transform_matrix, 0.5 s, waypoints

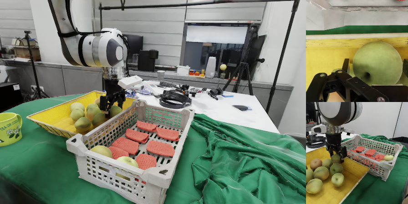R 583 102 67, 0 0 -100, -100 -4 0, 86. Camera 93 -297 357, 86 38 -34, 42 -91 5
matrix: 0.043 -0.999 -0.001 0.583 -0.999 -0.043 -0.004 0.102 0.004 0.001 -1.000 0.067; gripper: 0.086

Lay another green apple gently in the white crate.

matrix: 0.042 -0.999 -0.003 0.582 -0.999 -0.042 0.004 0.101 -0.004 0.003 -1.000 0.068; gripper: 0.046
